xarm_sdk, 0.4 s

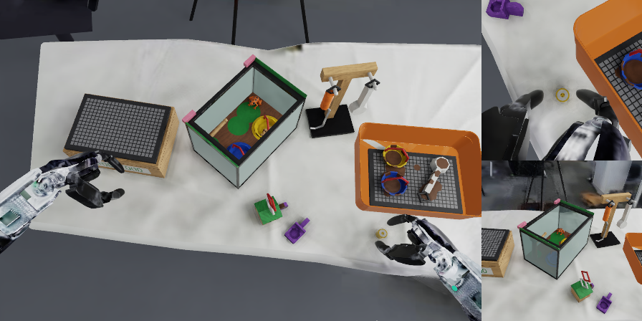R 313 -291 32, 28 48 -83, 87 -50 1, 38, tips 20 -8 149, 13 54 147, 0 30 93, -13 21 91, -33 33 92. L 334 236 108, 20 -74 -64, 96 26 0, 34, tips 19 9 148, 29 64 138, 28 31 78, 40 30 74, 52 31 72. Camera 143 -19 770, 37 5 -93, 12 -99 0
right.set_servo_cartesian([312.9, -290.6, 32.1, 179.6, -33.8, 60.5])
right.set_gripper_position(338)
right.move_thumb(19.6, -7.7, 149.1)
right.move_index(12.9, 54.0, 147.1)
right.move_middle(-0.2, 29.8, 92.7)
right.move_ring(-13.2, 20.6, 91.1)
right.move_little(-33.4, 32.7, 92.3)
left.set_servo_cartesian([333.9, 236.4, 108.1, 179.7, 50.0, 105.1])
left.set_gripper_position(304)
left.move_thumb(18.6, 8.8, 148.0)
left.move_index(29.2, 64.1, 137.6)
left.move_middle(28.1, 31.4, 78.4)
left.move_ring(39.8, 30.2, 74.4)
left.move_little(51.6, 31.5, 72.3)

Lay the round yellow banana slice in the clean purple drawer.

right.set_servo_cartesian([312.5, -289.5, 18.4, 179.5, -33.7, 60.6])
right.set_gripper_position(311)
right.move_thumb(19.6, -7.8, 149.1)
left.set_servo_cartesian([333.9, 236.6, 108.1, 179.7, 50.0, 105.1])
left.set_gripper_position(327)
left.move_thumb(18.5, 9.7, 147.8)
left.move_index(29.2, 63.9, 137.6)
